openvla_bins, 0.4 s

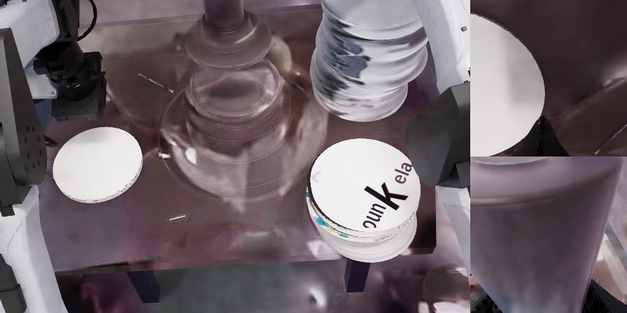R -22 -229 644, -92 20 34, 7 -76 64, 47. L -215 -66 879, 6 41 91, -6 -91 41, 0. Camera 705, -8 -59 -80

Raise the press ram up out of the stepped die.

129 138 142 129 132 120 196 128 127 136 127 129 128 0
